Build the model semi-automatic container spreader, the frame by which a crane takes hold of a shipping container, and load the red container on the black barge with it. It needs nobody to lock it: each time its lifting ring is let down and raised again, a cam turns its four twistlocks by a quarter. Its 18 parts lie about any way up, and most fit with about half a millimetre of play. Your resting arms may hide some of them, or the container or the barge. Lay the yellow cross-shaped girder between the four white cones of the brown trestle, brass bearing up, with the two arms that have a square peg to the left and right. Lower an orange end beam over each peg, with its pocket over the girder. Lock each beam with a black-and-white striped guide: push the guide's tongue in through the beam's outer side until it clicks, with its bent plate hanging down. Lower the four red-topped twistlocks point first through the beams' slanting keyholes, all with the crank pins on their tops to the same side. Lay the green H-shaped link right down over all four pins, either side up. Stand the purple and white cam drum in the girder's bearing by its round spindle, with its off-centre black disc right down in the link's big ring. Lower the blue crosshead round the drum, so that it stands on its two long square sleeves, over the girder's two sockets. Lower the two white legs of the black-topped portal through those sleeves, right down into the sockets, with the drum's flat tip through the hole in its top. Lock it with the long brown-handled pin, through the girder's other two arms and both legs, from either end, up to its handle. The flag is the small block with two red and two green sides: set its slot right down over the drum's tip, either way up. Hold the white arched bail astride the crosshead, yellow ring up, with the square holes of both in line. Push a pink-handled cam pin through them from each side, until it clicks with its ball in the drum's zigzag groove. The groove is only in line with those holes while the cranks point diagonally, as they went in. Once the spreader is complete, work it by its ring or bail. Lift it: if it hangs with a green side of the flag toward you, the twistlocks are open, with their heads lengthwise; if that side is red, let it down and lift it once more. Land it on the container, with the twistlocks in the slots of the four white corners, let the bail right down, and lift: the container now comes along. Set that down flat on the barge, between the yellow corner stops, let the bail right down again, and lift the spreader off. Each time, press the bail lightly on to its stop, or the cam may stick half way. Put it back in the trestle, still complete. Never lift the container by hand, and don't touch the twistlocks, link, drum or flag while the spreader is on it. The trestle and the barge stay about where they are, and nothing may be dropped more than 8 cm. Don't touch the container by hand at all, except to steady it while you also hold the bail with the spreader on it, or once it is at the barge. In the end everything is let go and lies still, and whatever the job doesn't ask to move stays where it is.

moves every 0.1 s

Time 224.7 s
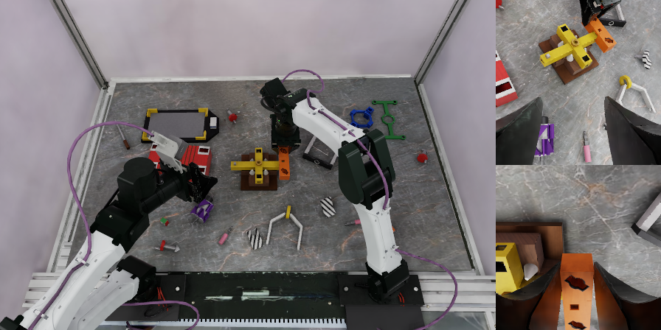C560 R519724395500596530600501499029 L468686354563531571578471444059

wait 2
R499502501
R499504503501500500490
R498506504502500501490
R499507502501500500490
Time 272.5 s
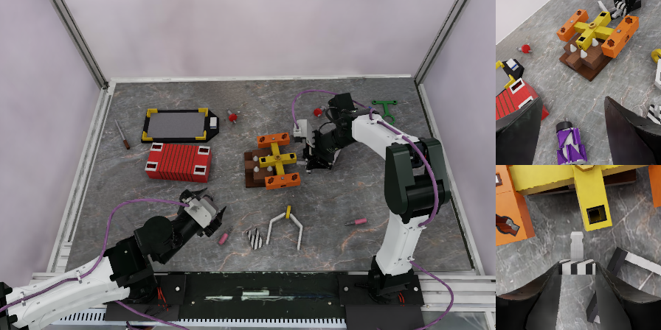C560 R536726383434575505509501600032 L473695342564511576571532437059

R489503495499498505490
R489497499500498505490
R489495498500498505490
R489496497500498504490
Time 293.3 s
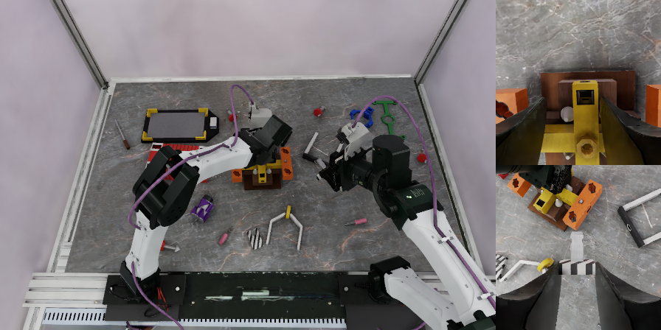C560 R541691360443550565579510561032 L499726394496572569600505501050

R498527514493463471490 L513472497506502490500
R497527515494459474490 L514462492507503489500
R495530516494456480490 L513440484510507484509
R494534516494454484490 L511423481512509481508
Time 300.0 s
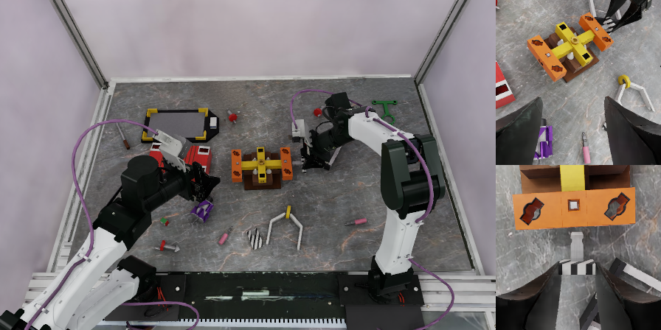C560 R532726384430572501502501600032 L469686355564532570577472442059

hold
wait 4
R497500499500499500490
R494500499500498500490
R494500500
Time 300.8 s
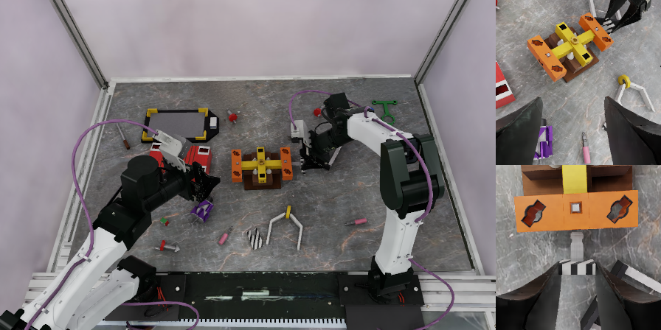C560 R531726383430572500501501600032 L469686355564532570577472442059

R493500500501498500490
R493499502501498500490
R494498502
R494498502
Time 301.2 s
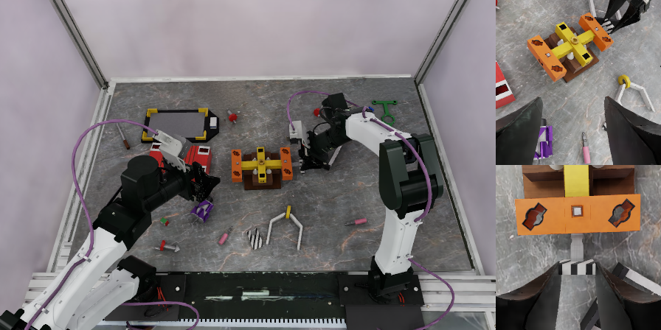C560 R531726383431572500501501600032 L469686355564532570577472442059

R494499501
R494499501
R494499501
R494499501
R494499501
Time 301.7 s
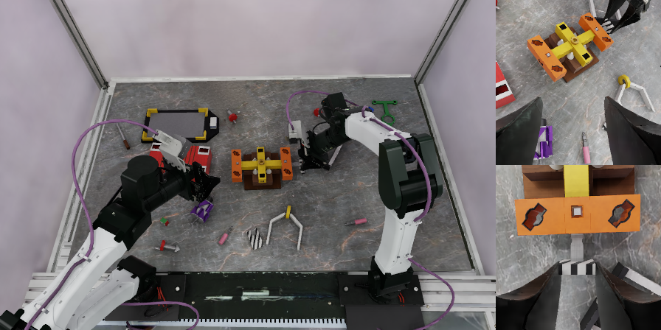C560 R531726384431573499501501600032 L469686355564532570577472442059

R495499501
R495499501
R498500500
R503500499
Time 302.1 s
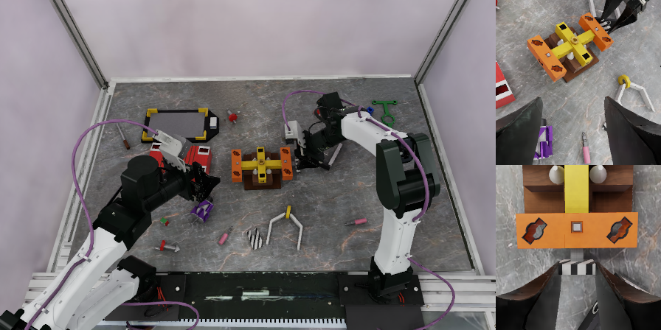C560 R528726384431572499498500600032 L469686355564532570577472442059

R506500499
R506500499
R506500499
R505500498
R504500498
R504500498
R502500498
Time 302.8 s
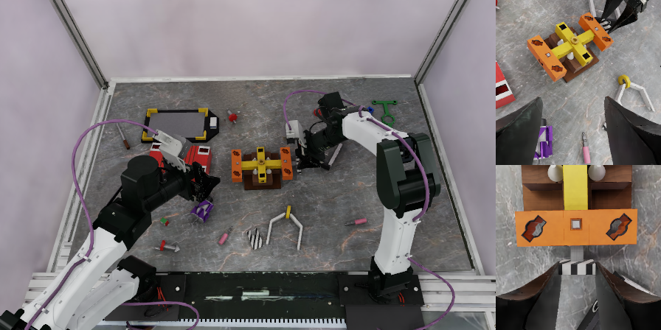C560 R529726384430572499499500600032 L469686355564532570577472442059

R502500498
R501500498
R501500498
R500500498
R496500499500499500490
R493500500501498500490
R492500501
R490500501501497500490
R488500501501497500490
R488500501501496500490
R486500501501496500490
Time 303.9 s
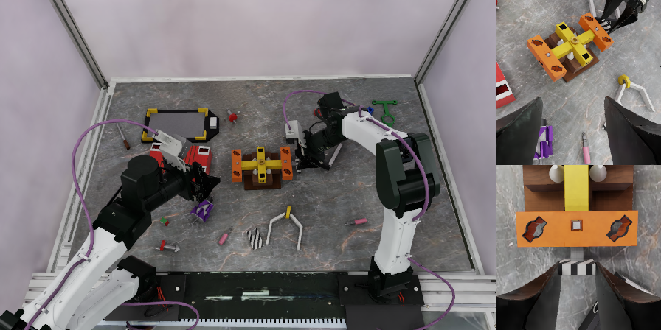C560 R528726384430572498498500600032 L469686355564532570577472442059

R485500502501496500490
R487500502501496500490
R489500502501497500490
R492500502
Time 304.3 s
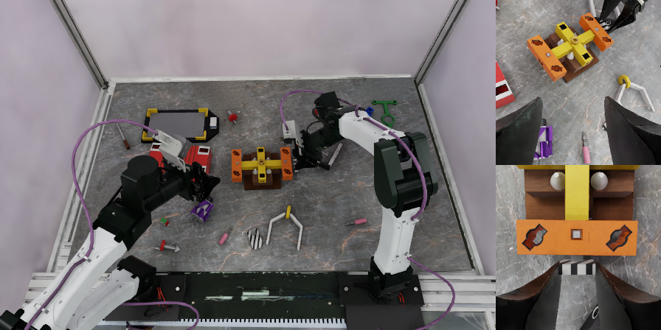C560 R526726384430572497497500600032 L469686355564532570577472442059

R492500502
R492500502
R492500502
R493500501
R495500501
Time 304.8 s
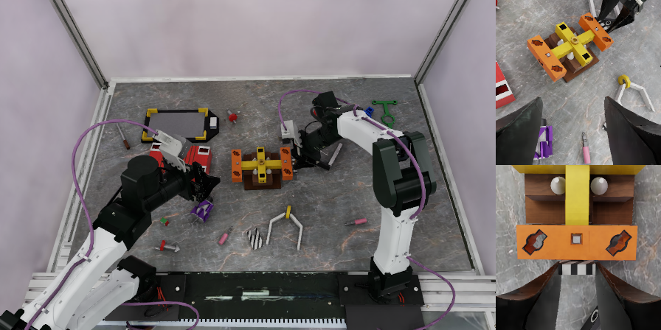C560 R525726384430572496495500600032 L469686355564532570577472442059

R497500501
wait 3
R499500499
R499501497499499499490
R497501498
R496501499500499500490
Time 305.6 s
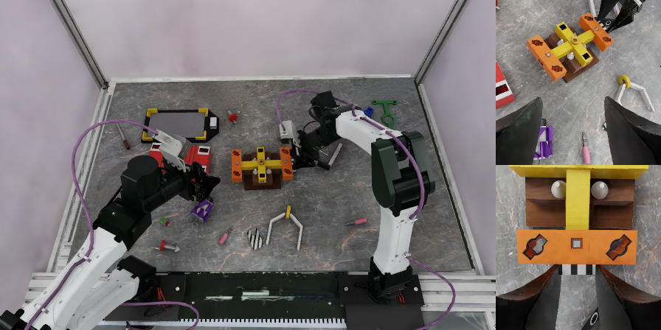C560 R524726384430572496495500600032 L469686355564532570577472442059

R497501499
R497500499
R497501499
R497501499
R497501499
R497501499
R498501499
R497500499
R498500499
R498501499
R498501499
R498501499
R498500499
R499500500500499500533 L498504496497506503500
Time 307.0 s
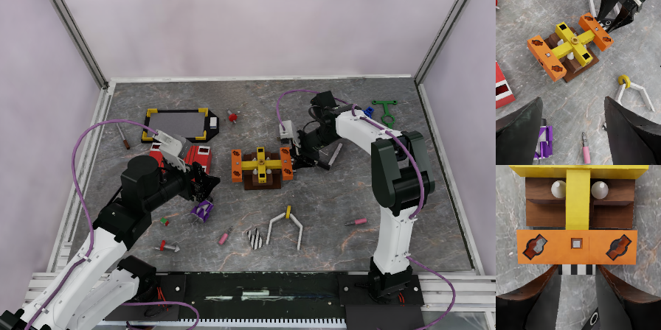C560 R524726384430572496495501600032 L469686355564532570577472442059

R500500500500500500533 L495508493494513506500
R501500500500500500528 L488502494492519506500
R501497501 L485491495492525505500
R507494502501502502500 L482473498497526499500
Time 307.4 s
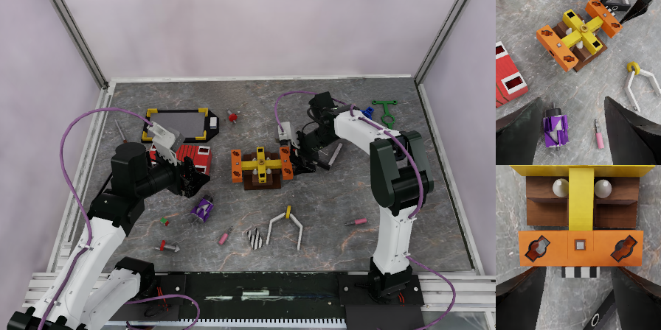C560 R524727384432573495494501600064 L462687358567540563574473438059

R513491503501504502500 L480465498500526494500
R526488499498509501500 L482464498503521493500
R539484495496514499500 L485466502505515493500
R540475484489523494500 L497477496504512494500
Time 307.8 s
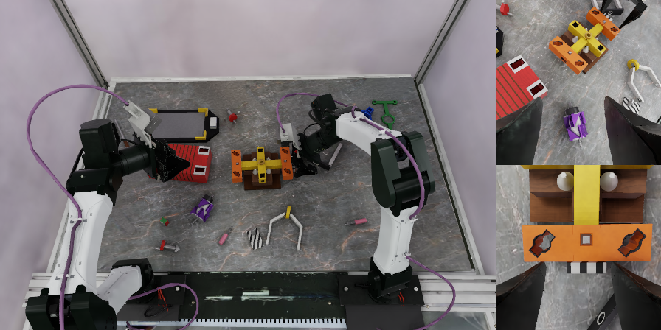C560 R526728382432573495495503600064 L453679363574536557567473431059

R537463476483532489500 L504486492502510495500
R513460465477535483478 L508491490499509496500
R494464455472536478478 L508493491498507496500
R479469449472536475484 L506493493498505497500
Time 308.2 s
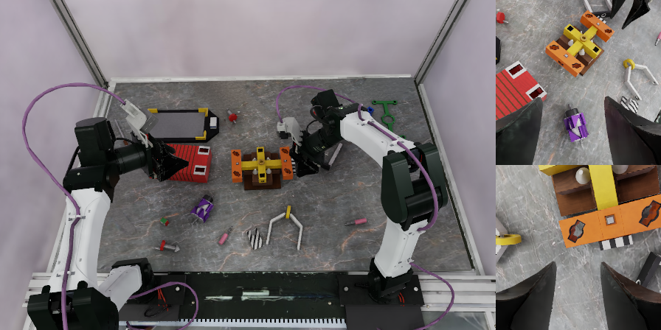C560 R525718373441581497521519596043 L452677362578533554562474426059

R476468452475538474500 L505493494498504497500
R478470459483542476500 L504494495498503498500
R480473466489544478500 L503497497499502498500
R477485471495546481500 L502500498
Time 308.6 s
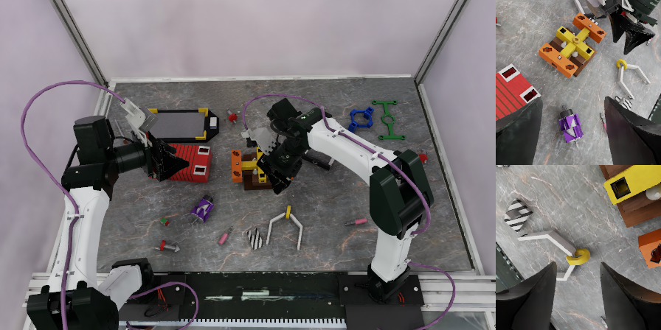C560 R511714357459591494549528583042 L453675361580531551559472425059

R472493476500547485500
R472501475503547487500
R473507475506548489500
R479511475507545491500
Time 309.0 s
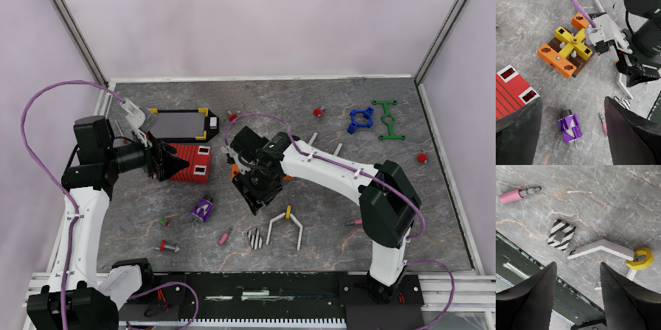C560 R498716342472596502575520563042 L454675361580531551559472424059

R483512477508543493500
R493508485508534494500
R502506491507527495500
R508501503507520496500
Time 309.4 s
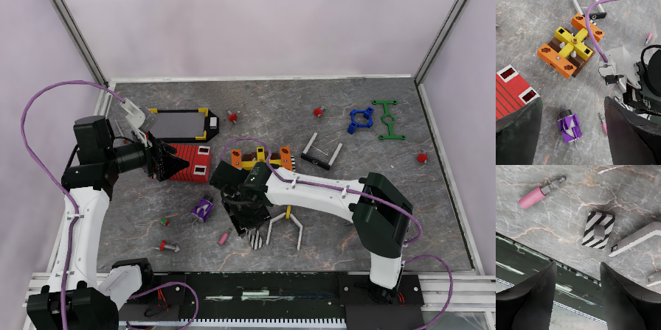C560 R492721329480598509588513546042 L454675361580531551559472424059

R512498512506516497500
R512494519506513499500
R512494519506510499500
R512494518506509499500
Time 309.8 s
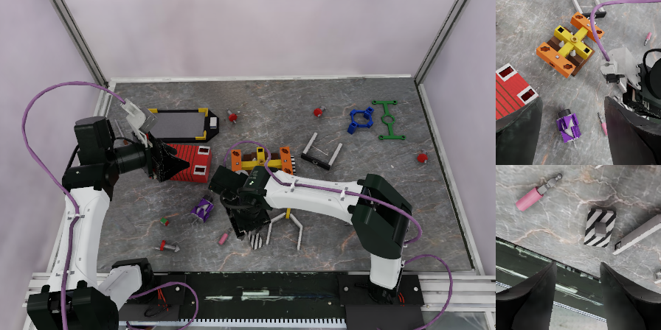C560 R492722328482598511590512541042 L454675361580531551559471425059

R512494518506508499500
R510493516505507499500
R507492513504505500500
R505494509503503500500
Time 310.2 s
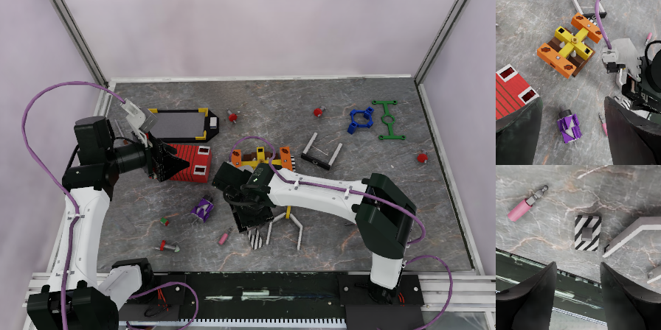C560 R494721332484597516593509536042 L454675361580531551559471425059

R502497503
hold
R501501498
R500501498
R500501497
R500501498
R500501498
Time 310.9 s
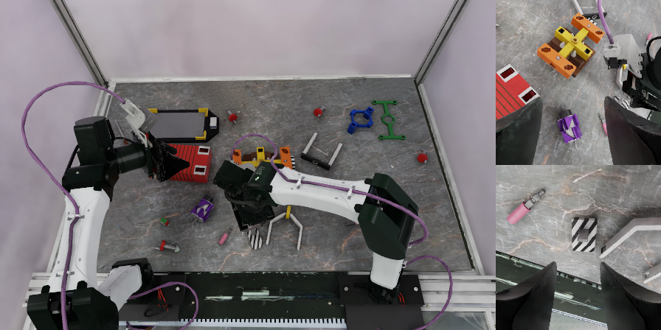C560 R494720333484597518593509536042 L454675361580531551559472425059

hold
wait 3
R500507502499500499500
R500513504498501497500
R500519504497501495500
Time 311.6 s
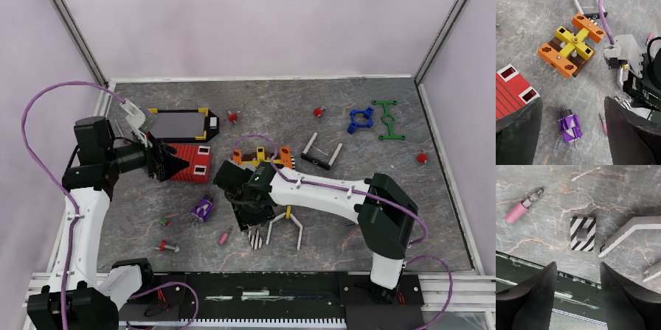C560 R495721333485597517593508536042 L454675361580531551559472425059

R499525505496501494500
R499525506497501494500
R498521506497501495500
R497516506498501497500
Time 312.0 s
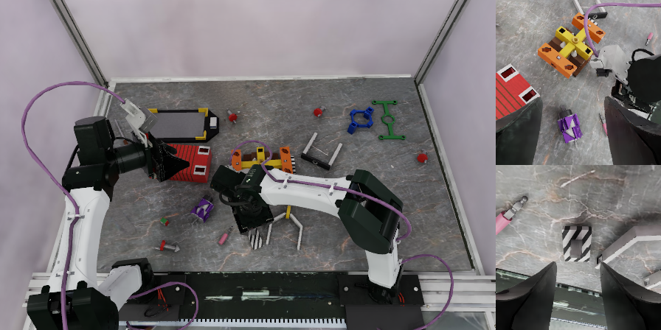C560 R495728333492599513594502535042 L454675361580531551559472425059

R496512506499500498500
R497511506499500498500
R497511506499500498500
R497512506499501498500
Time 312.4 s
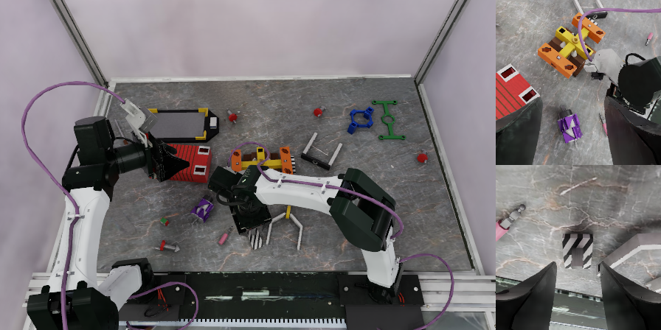C560 R495731333495599512594501535042 L454675361580531551559472425059

R498510505
R498509505499500499500
R497508505499500499500
R497507505
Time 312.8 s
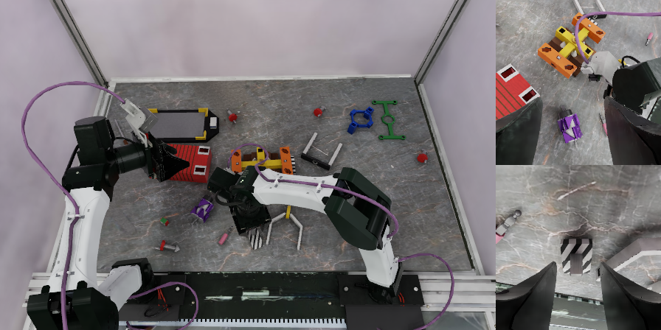C560 R495733334496599511594499534042 L454675361580531551559472425059

R498506505
R499505504
R498504504
R498504504
R498504503
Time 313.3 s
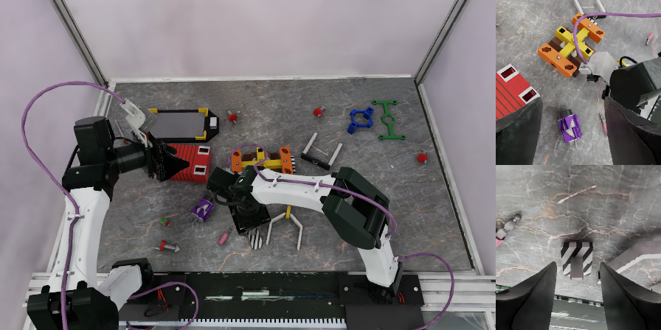C560 R495733334497599511594499534042 L454675361580531551559472425059

R499503503
R499502502
R498500501
R497499501
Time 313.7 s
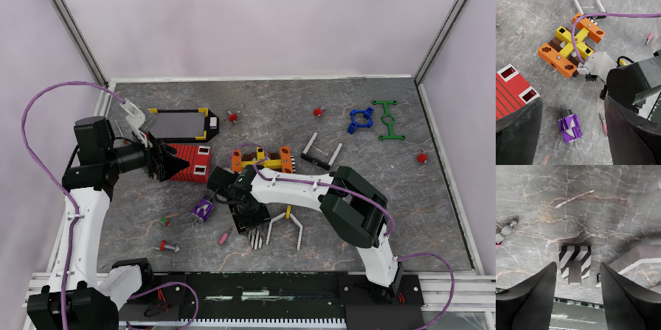C560 R495734335497599511594499534042 L454675361580531551559472425059

R498500500
hold
hold
hold
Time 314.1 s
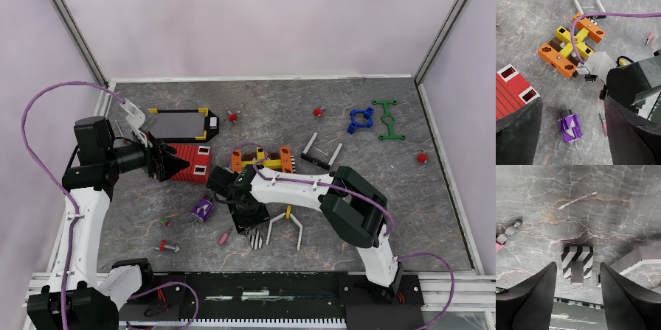C560 R494734335497599511594499534042 L454675361580531551559472425059

R500501499500500500460
R501501499500500500460
R501501499500500500472
R501501499500500499490
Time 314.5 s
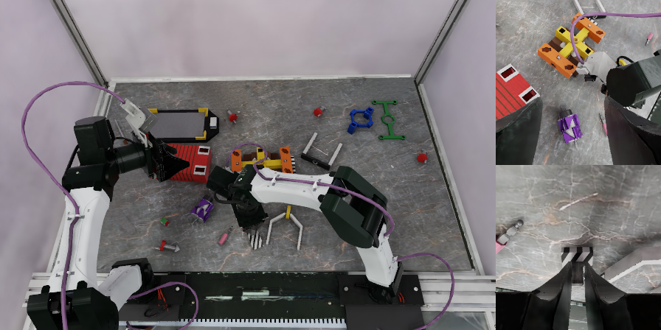C560 R494734335496599511594500534012 L454675361580531551559472425059

R501501499500500499490
R501501499500500499490
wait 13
R507491496498499497490
R512483493496498495490 L500499500
R499464501498492504490
R482447512502485514490
R468445525507474525490
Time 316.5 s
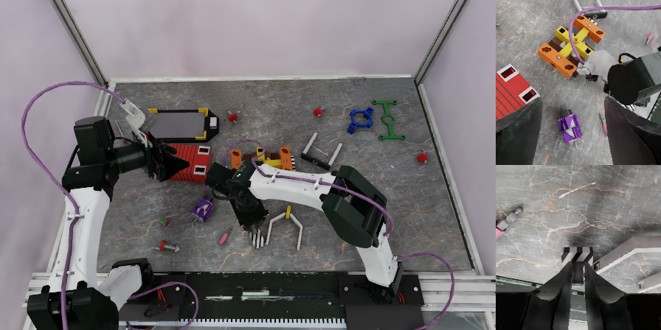C560 R494729335496600509591500541012 L454675361580531551559472425059

R461445535510466534490
R464447539514461536490 L499497503502500501500
R464449542518458537490 L499494506505501501500
R467449541523457535490 L501495513513503504506
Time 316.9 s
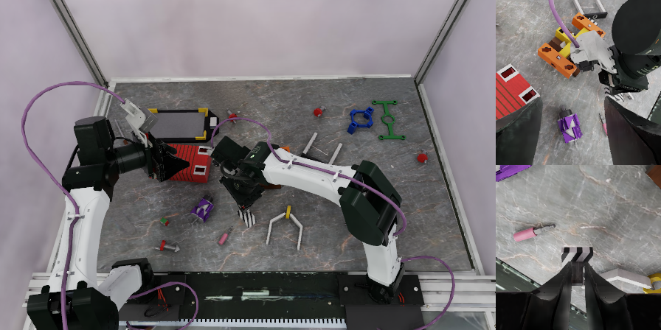C560 R488720346472595511576515563012 L454675361580531551559472425059

R470450539527457533490 L502495520520506507506
R472446539531458531490 L505499531530509511505
R473441540535460531490 L508505538536512514500
R474440541539462531490 L511510541543513516500
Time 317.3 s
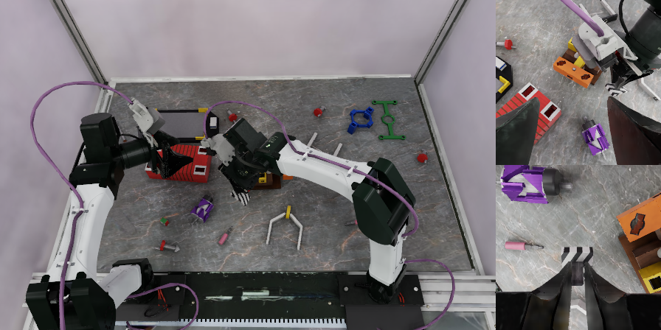C560 R483713357447584514546514588012 L455676366582527551555490417065

R475441541543463531490 L513509543548514517500
R478446539546464529490 L515505539551514517500
R479448538548466528490 L517501537553513516500
R483448534550468526490 L519498530554513516500
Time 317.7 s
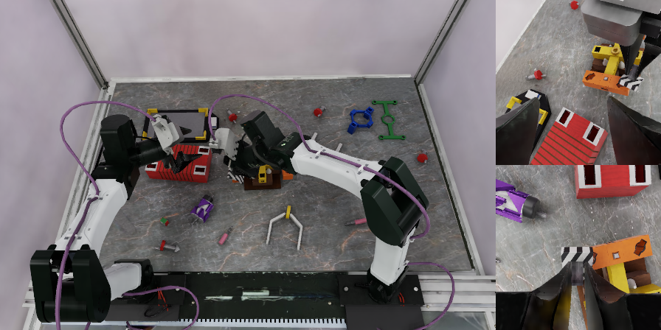C560 R481709370426565519515487598012 L461684376586519547539534414065

R486444532552469526490 L521497524555512515500
R490438527555471525490 L522495518555511514500
R493432524557472524490 L522494512555511512500
R497429518558474522490 L520494506551509510500
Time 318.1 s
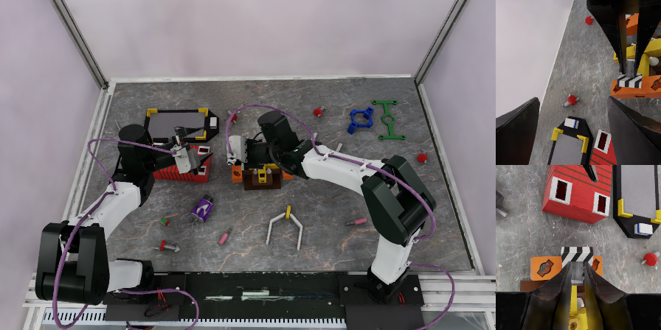C560 R482706379414547522497453588012 L468688380591511541521571433065

R500428513559476521490 L519493502547508509500
R504431507556479519490 L515498497534506507500
R506435502553481517490 L512503496523505505500
R507446497541485513490 L506502498514502503500
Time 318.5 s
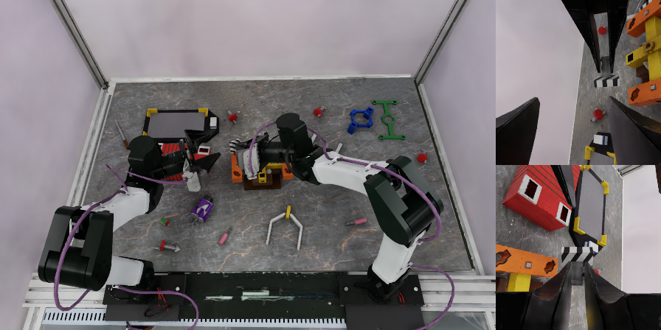C560 R485700383407530522490422562011 L473690378593506536512588455065

R507456494531488510490 L503501500509501502500
R504461492522491508490 L501498501506500501500
R502463492517493508490 L500499501504500501500
R500464493513494508490
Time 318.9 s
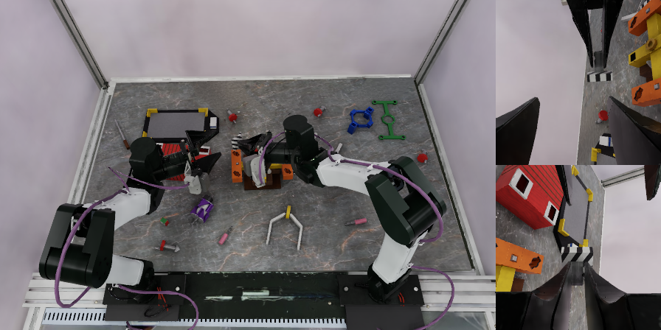C560 R486699383406525521488415551012 L473690378593505536510591459065

R500465493511495508490
R501466493510495507490
R501467493510496507490
R501469494509496507490
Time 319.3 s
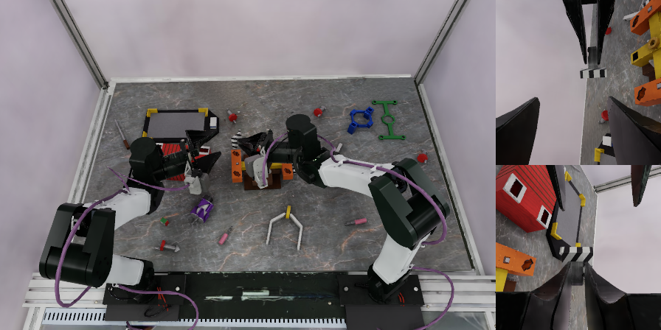C560 R486694382404521520490412546012 L473690379593505536510591461065

R499478496507497505490
R499491499503498502490
R499502500
R500506501
